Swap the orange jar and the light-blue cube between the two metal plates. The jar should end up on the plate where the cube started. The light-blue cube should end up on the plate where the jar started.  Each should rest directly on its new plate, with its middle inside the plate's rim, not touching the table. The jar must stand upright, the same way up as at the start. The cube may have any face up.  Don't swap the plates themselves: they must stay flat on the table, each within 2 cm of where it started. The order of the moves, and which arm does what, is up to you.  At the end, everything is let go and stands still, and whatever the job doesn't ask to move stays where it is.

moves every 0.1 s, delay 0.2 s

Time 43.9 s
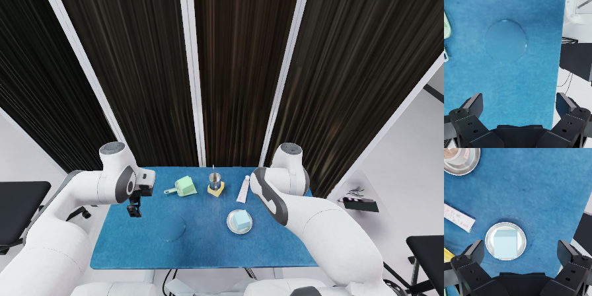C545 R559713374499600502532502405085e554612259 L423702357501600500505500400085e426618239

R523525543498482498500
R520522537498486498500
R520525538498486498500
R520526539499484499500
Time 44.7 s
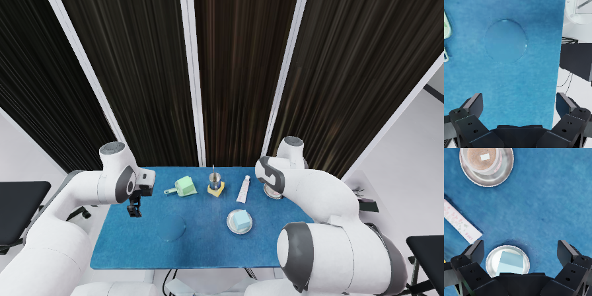C545 R570724393500600501558500418085e555610285 L423702357501600500505500400085e426618239

R519533541499483500500
R516528535499487500500
R516532535499486500500
R517535536499485500500
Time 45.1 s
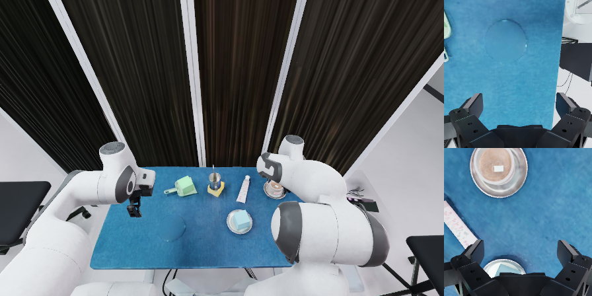C545 R574730402500600500569500427085e555613297 L423702357501600500505500400085e426618239

R519538538500483500500
R518533532500487500500
R517535529499488500500
R515534526499488500500
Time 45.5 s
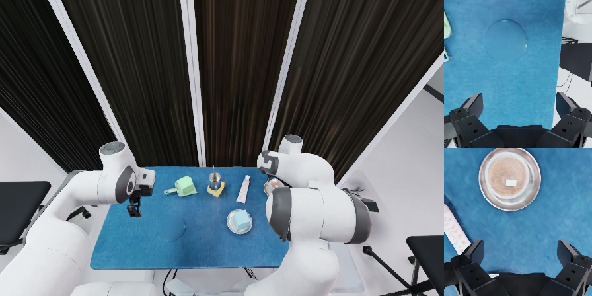C545 R577737409500600500578500437085e554616307 L423702357501600500505500400085e426618239

R513532524500488501500
R511530522500489501500
R509527520500491501500
R506520516500494501500
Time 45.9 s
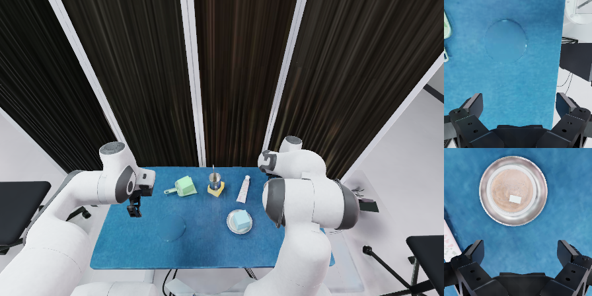C545 R581746415501600499585499447085e555621317 L423702357501600500505500400085e426618239

R505518514501495501500
R504516512501496501500
R504516510501496501500
R504516510501496501500
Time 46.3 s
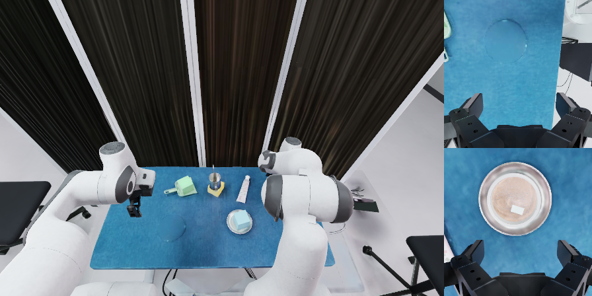C545 R583750418501600499588499452085e555623322 L423702357501600500505500400085e426618239

R504516510501496501500
R504517510501496501500
R503515509500496501500
R502512507
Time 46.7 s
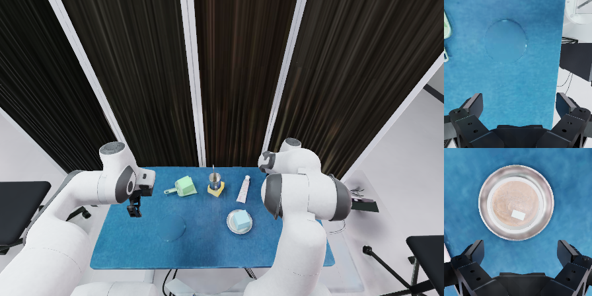C545 R583752419501600500589499455085e555625324 L423702357501600500505500400085e426618239

R502510507
R501508506
R501507505
R501507504
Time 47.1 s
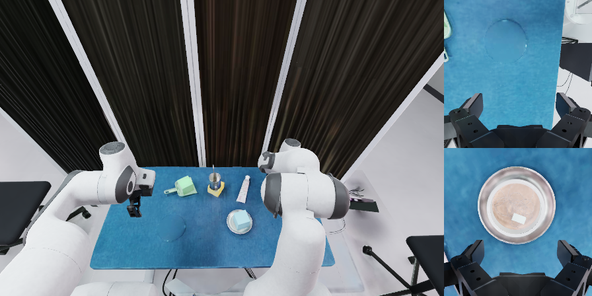C545 R584753420501600499590499456085e556626325 L423702357501600500505500400085e426618239

R502507504
R502505503
R501503502
hold
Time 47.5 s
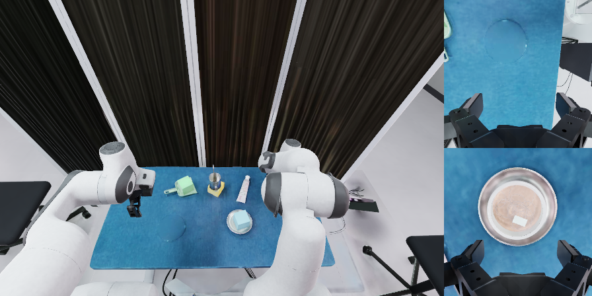C545 R584755421500600499590500457085e556627326 L423702357501600500505500400085e426618239

hold
R499498500
hold
hold
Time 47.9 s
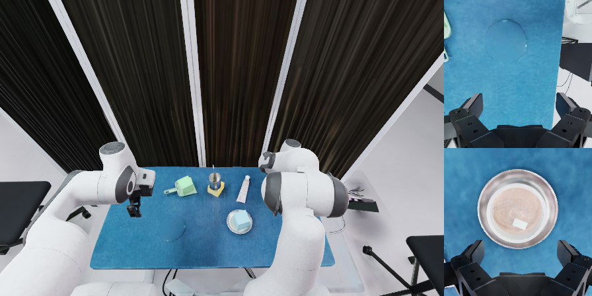C545 R584755421500600499590500457085e556627327 L423702357501600500505500400085e426618239

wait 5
R497507500
R495514501
R495524501
R497533500
R498536499
R500535499
R503528504
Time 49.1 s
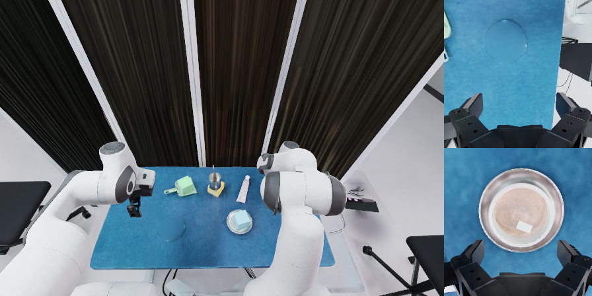C545 R583760422500600500590500457085e556629329 L423702357501600500505500400085e426618239

R505522508
R507514514
R508509517
R508506518
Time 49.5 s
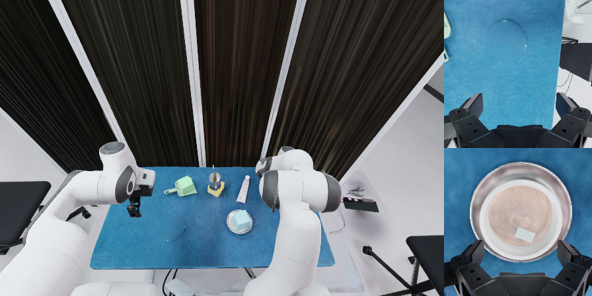C545 R583768422500600499590500457085e557633334 L423702357501600500505500400085e426618239

R505505514
R504505511
R504505510
R504505510
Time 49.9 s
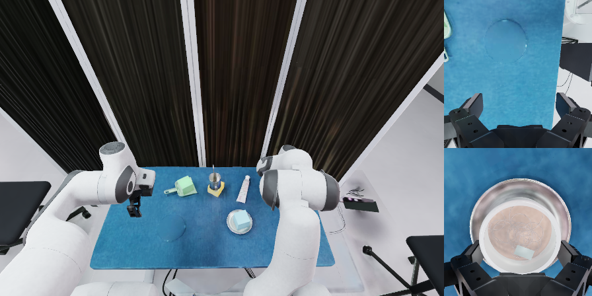C545 R585768426501600501590500457085e557635335 L423702357501600500505500400085e426618239

R504505510
R503505508
R502505506
R501504503
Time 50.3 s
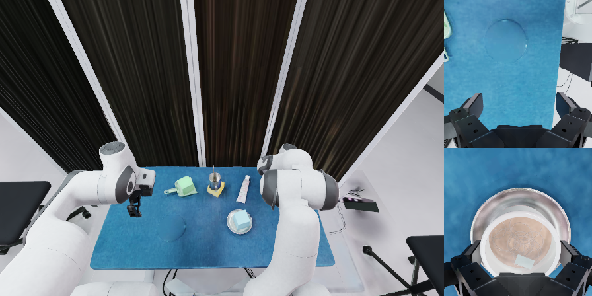C545 R586768428501600501590500457085e558636337 L423702357501600500505500400085e426618239

R500504502
R499504501
R499504501
R500503501
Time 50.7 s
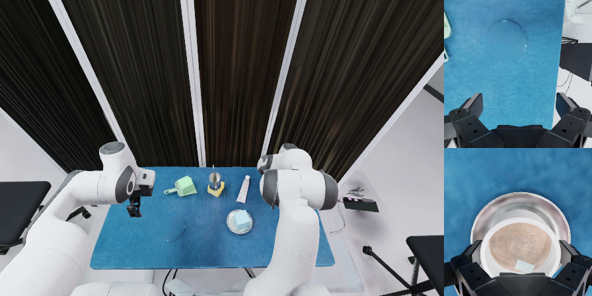C545 R587768429501600501590500457085e558637337 L423702357501600500505500400085e426618239

R500502501
hold
hold
hold
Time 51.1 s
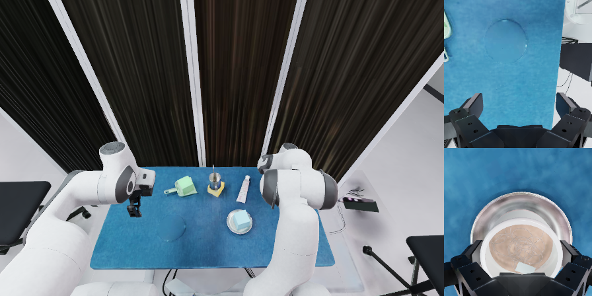C545 R586769429500600500590500457085e558638338 L423702357501600500505500400085e426618239

hold
hold
R500500500500500500460
R500500499500500500460
R500500499500500500460
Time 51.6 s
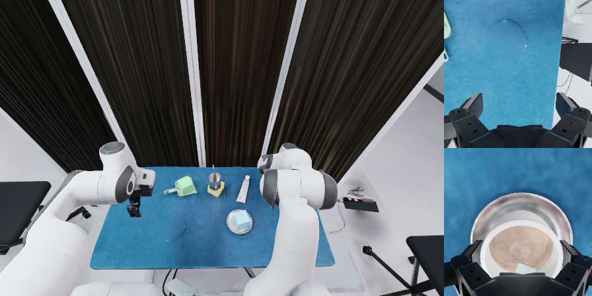C545 R586769429500600499590500457084e558638338 L423702357501600500505500400085e426618239

R500500499500500500460
R500500499500500500460
hold
hold
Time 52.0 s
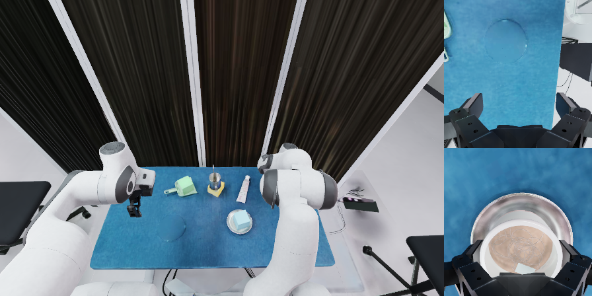C545 R586769429500600499590500457083e558638338 L423702357501600500505500400085e426618239

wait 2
R500495499
R500491499
R500479499
R500468499
R500461499
R501459499
R502468498
R503479496
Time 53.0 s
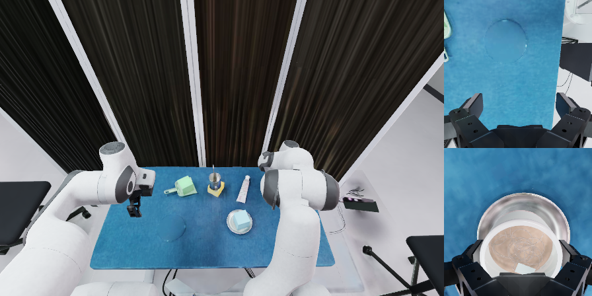C545 R586762430499600500590501457083e558635336 L423702357501600500505500400085e426618239

R504489495
R504495495
R504496495
R503496495
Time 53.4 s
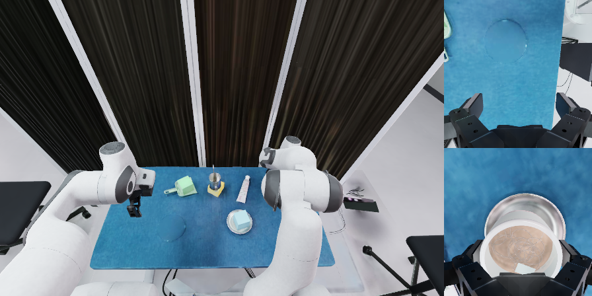C545 R586758430498600500590502457083e558633334 L423702357501600500505500400085e426618239

R503496496
R501496496
R500496497
R498497497
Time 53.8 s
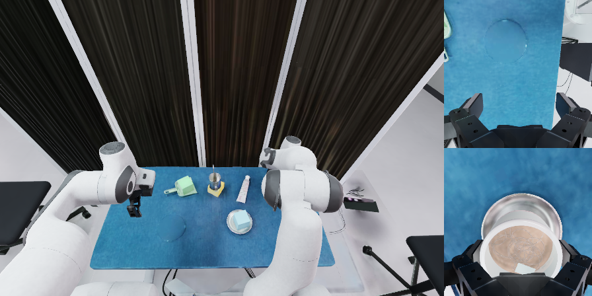C545 R587758430499600499591501458083e558633333 L423702357501600500505500400085e426618239

R498498498
R498499499
hold
hold
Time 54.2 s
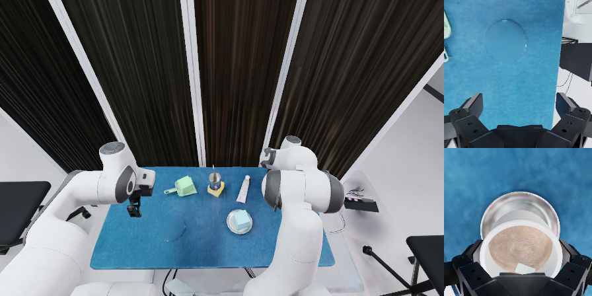C545 R587757429500600499591500458083e558632333 L423702357501600500505500400085e426618239

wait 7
R496496495501499500490
R492491488501497500490
R484485477501494500490
R478479469501492500490
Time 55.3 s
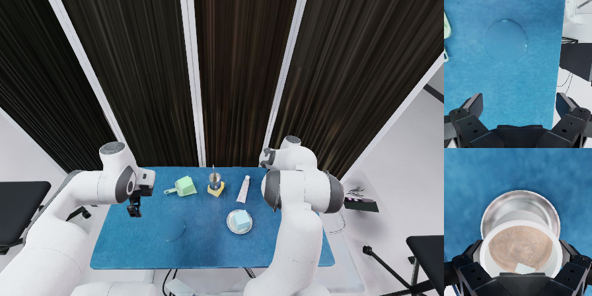C545 R586757428500600499591500458083e557631331 L423702357501600500505500400085e426618239

R477478468501491500490
R472478466502490500490
R469479465502490500490
R466481464502489501490
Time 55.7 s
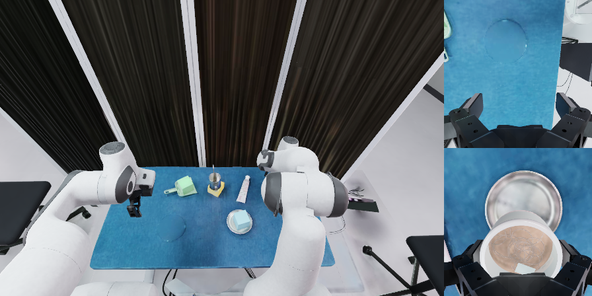C545 R580752420501600498593499463083e556625325 L423702357501600500505500400085e426618239

R473486473503491501490
R471488474503491501490
R469490475503491500490
R464490473502489500490
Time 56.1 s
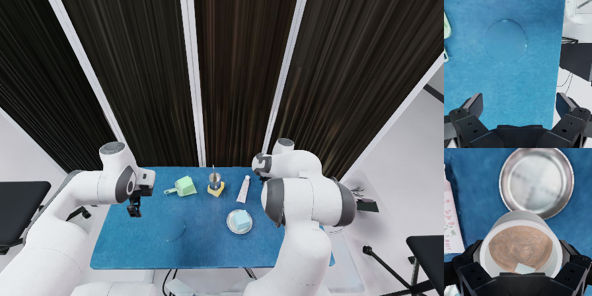C545 R572748413500600498595499469083e554620317 L423702357501600500505500400085e426618239

R472492479502491500490
R469493480503492501490
R467494480503492501490
R462495478503491500490
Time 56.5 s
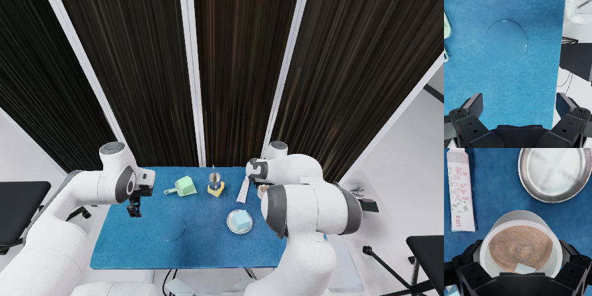C545 R563746405501600497597499478083e552617310 L423702357501600500505500400085e426618239

R470496483502492500490
R467496483502492500490
R466496484502493500490
R461497482503492500490
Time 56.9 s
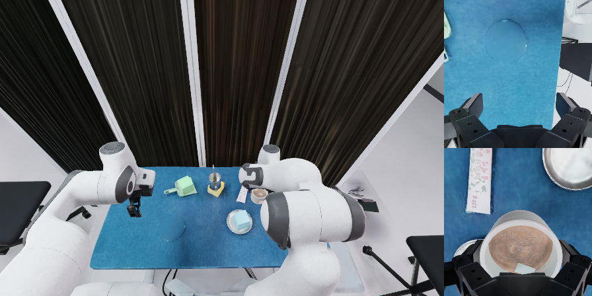C545 R552745399500600498599499486083e550614304 L423702357501600500505500400085e426618239

R469498487503494500490
R467498485503494500490
R466498485502493500490
R461498483502492500490
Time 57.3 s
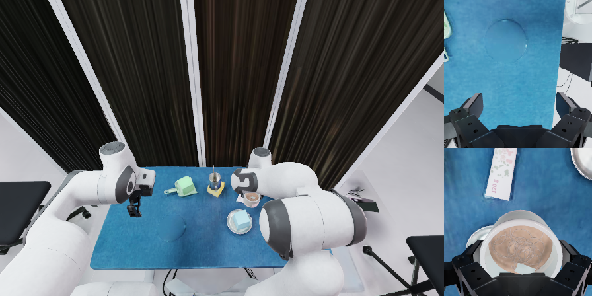C545 R543745394500600498600499493083e549613300 L423702357501600500505500400085e426618239

R469498487502494500490
R467498487503494501490
R466498486503493501490
R461499484503492501490
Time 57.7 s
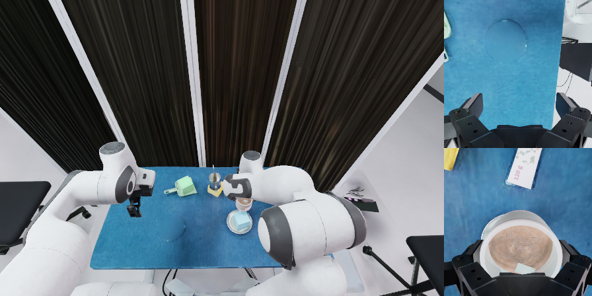C545 R531745389501600498600499501083e547612297 L423702357501600500505500400085e426618239

R468499487502494501490
R466500488502494501490
R463501489502494501490
R458502488502493501490
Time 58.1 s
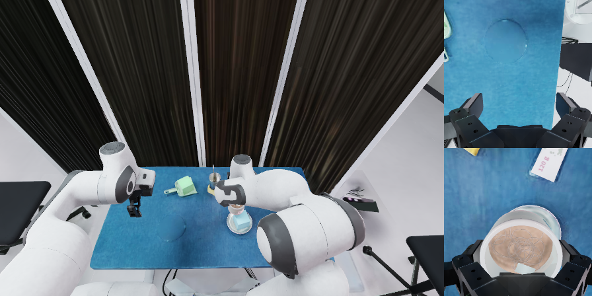C545 R521745384501600498600499509083e546612294 L423702357501600500505500400085e426618239

R466502491502495501490
R464504492502494501490
R462507494502494501490
R457510495502492501490
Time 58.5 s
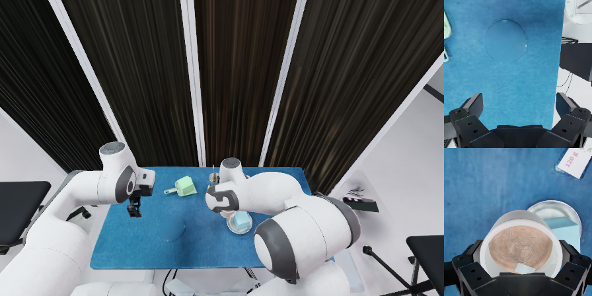C545 R512745380501600498599499515083e544612293 L423702357501600500505500400085e426618239

R465510498501494501490
R465517504501494501490
R464522510501494501490
R462525515501493501490
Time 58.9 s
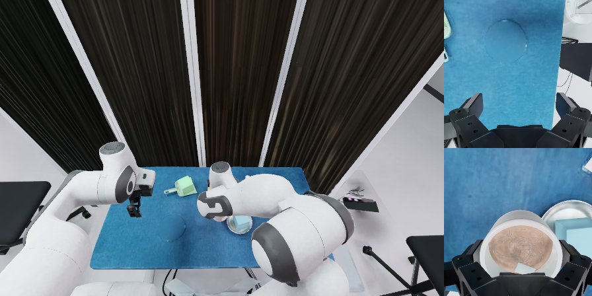C545 R501746376501600499598499522083e542612294 L423702357501600500505500400085e426618239

R460533516500492501490
R462536517500492501490
R470533516500494502490
R477532515500496502490
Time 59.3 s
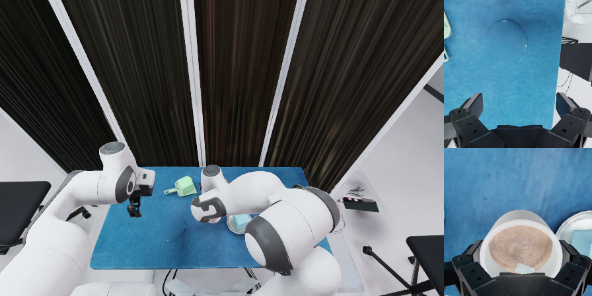C545 R491753377502600500595498531083e538615301 L423702357501600500505500400085e426618239

R483530513500497502490
R487525512
R489523510
R490521510
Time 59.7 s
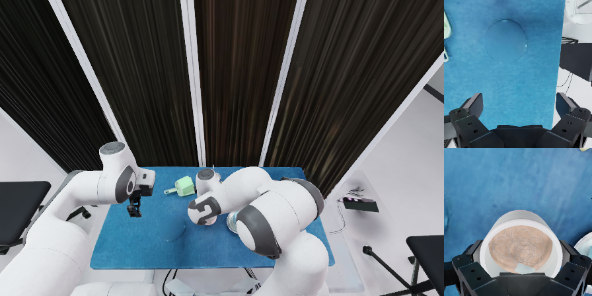C545 R488760378501600500594499534083e535618308 L423702357501600500505500400085e426618239

R491518509
R492515509
R493514509
R493513509
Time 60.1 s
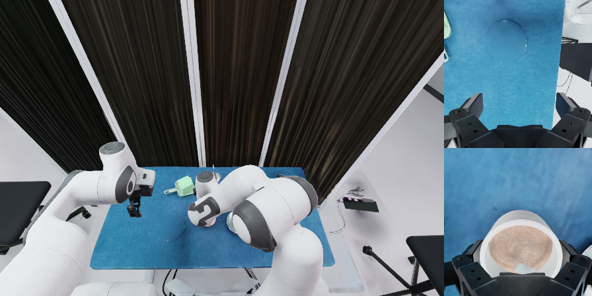C545 R487764379501600499594499535083e533620312 L423702357501600500505500400085e426618239

R494514509
R494515509
R494513509
R494510509
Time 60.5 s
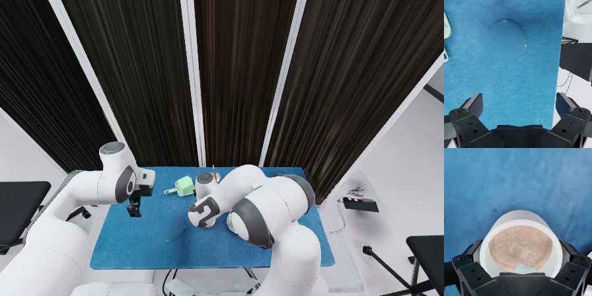C545 R487767379501600499594499535083e533621314 L423702357501600500505500400085e426618239

R494508509
R494506509
R494505509
R494505509
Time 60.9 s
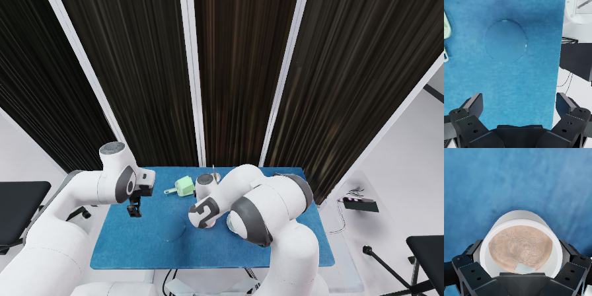C545 R487768379501600499594499535083e532622315 L423702357501600500505500400085e426618239

R495505507
R496505505
R498503503
hold
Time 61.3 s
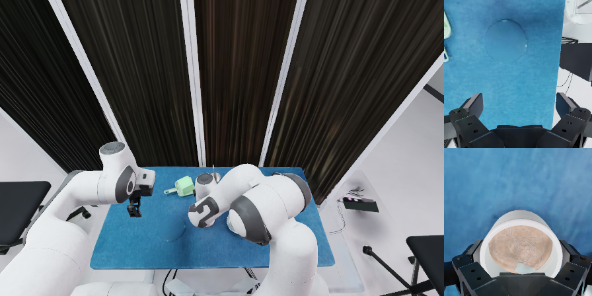C545 R485769381500600500594500535083e532623316 L423702357501600500505500400085e426618239

hold
hold
hold
hold
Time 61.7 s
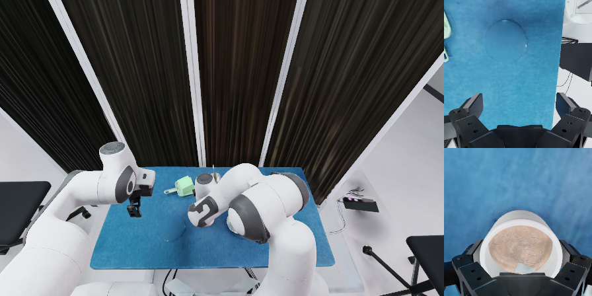C545 R485770381500600500594500535083e531623317 L423702357501600500505500400085e426618239

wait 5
R501499498500500499514
hold
R501493498 L507505502500498501500
R501487499 L514509504501495501500
R501481499 L526517507501491501500
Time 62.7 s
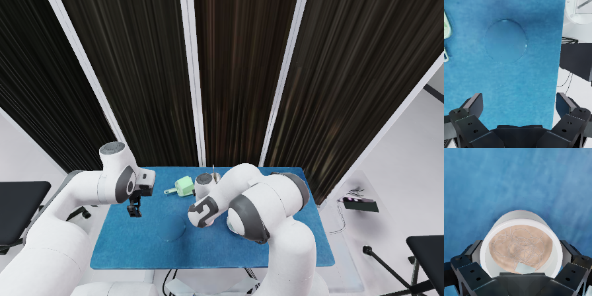C545 R485770381500600500594500535085e531623317 L423702357501600500505500400085e426618239

R502476498 L536525510500488501500
R502477497 L536526510500488500500
R502472495 L538529511499488499500
R503468494 L539530512499486499500
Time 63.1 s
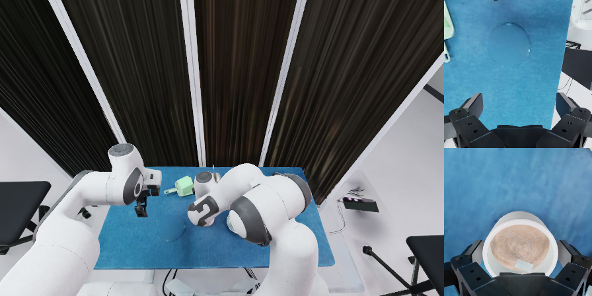C545 R485765382501600502594499535085e532621314 L430705359499600501514501401085e428617241

R503464493 L540531512500485499500
R517466491 L542532513500485499500
R531469489 L543533513499485499500
R543474487498500501500 L543533512499485499500
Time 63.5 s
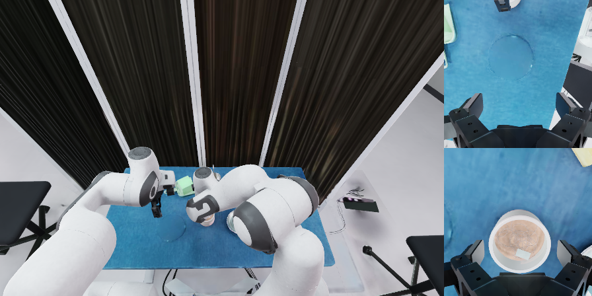C545 R485758383501600502594498534085e534619310 L439712361499600501524501403085e429615247

R551483485 L542534513499484499500
R553490484498501501500 L541534513499484499500
R554495483 L541534514499484499500
R539497485 L532525512499489498500
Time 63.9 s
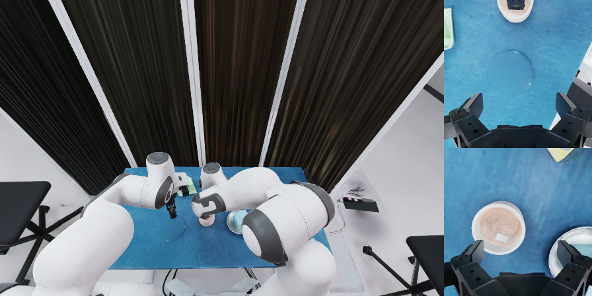C545 R495752382501600502595498533085e539615303 L450720364499600501538501407085e431612255

R538499486 L532526513499489498500
R539499487499500502500 L533528514499488498500
R545501488 L537533514499486498500
R535500490 L530527511499489498500
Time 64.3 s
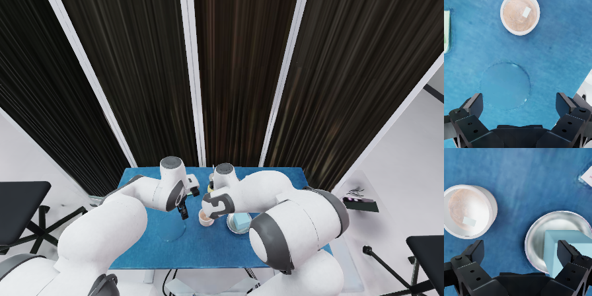C545 R508751380502600500595498531085e542613298 L459728366498600501548502412085e433611264

R535500491501501502500 L529531512499488498500
R535500490 L528534513499487499500
R538501490 L529537514499486499500
R530500491 L522530513499490500500
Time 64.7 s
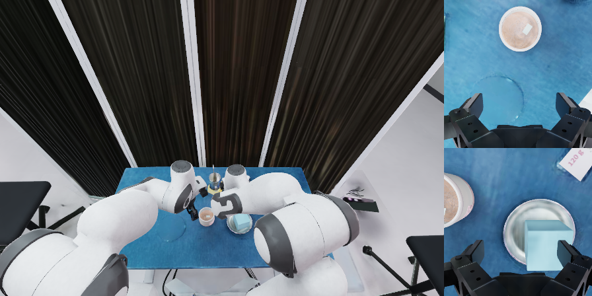C545 R521752378502600499596498530085e545612295 L468737368500600501559501419085e434610275

R524500492501500502500 L519530512499490500500
R517499493 L516529513499491500500
R513499494 L515528512500491500500
R512499495 L514526511500492499500
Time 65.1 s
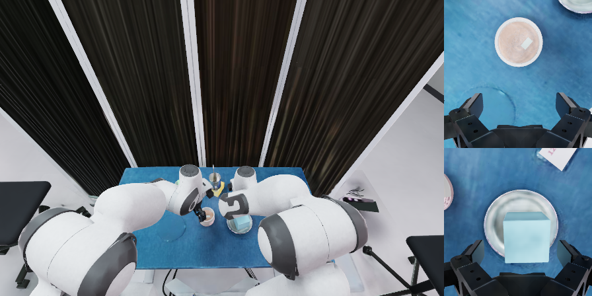C545 R528753377502600500596498529085e547612294 L474744370500600500565501424085e435611284

R511499495 L513523509500493499500
R509499496 L510517508500495499500
R506499496 L508514508500496499500
R504499496 L507512507500496500500
